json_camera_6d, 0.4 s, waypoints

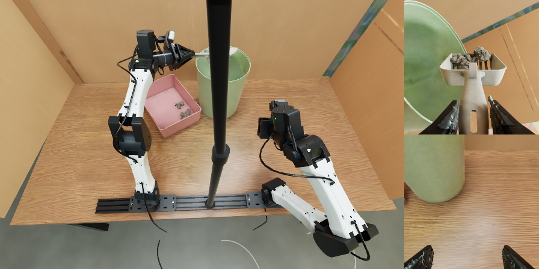R 243 -50 731, -2 -40 92, 100 -2 2, 50. L -46 -319 788, 88 -29 39, 36 -15 -92, 21. Camera 909, 0 -52 -86
{"right": {"position": [0.243, -0.050, 0.731], "rotation": [-0.009, -0.917, -0.399, 1.000, -0.017, 0.017], "gripper": 0.050}, "left": {"position": [-0.046, -0.319, 0.788], "rotation": [-0.321, -0.947, 0.030, 0.360, -0.151, -0.921], "gripper": 0.021}}

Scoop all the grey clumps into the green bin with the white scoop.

{"right": {"position": [0.243, -0.051, 0.731], "rotation": [-0.015, -0.918, -0.395, 0.999, -0.026, 0.022], "gripper": 0.051}, "left": {"position": [-0.039, -0.317, 0.775], "rotation": [-0.472, -0.413, 0.779, -0.065, -0.865, -0.498], "gripper": 0.000}}
